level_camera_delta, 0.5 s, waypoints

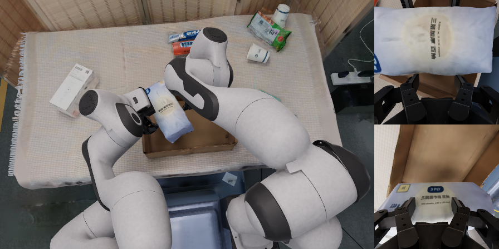R -32 953 396, -30 94 -18, 48 -1 -88, 60. L -139 973 332, 37 91 18, 45 -1 -89, 60. Camera 1184, -1 95 30, 100 1 0

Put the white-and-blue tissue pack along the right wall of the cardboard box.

R563512485503523495499 L598490525504522487501
